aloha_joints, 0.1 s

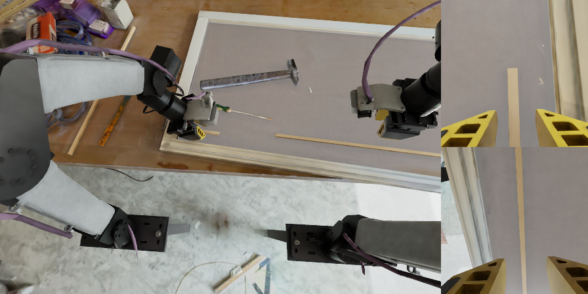R joints -18 89 72 -74 0 -102, 251 -330 128, -1 1 -100, 100 -10 -1, 31. L joints -15 103 57 -39 34 79, 274 78 26, -9 -56 -82, -99 11 3, 30. Camera 27 -8 545, 35 6 -93, 5 -100 -4
[-0.266, 1.806, 0.994, -0.683, 0.600, 1.379, 0.32, -0.309, 1.546, 1.254, -1.286, -0.002, -1.780, 0.33]

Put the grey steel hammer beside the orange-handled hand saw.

[-0.298, 1.772, 1.144, -0.800, 0.583, 1.302, 0.32, -0.309, 1.546, 1.254, -1.286, -0.002, -1.780, 0.34]
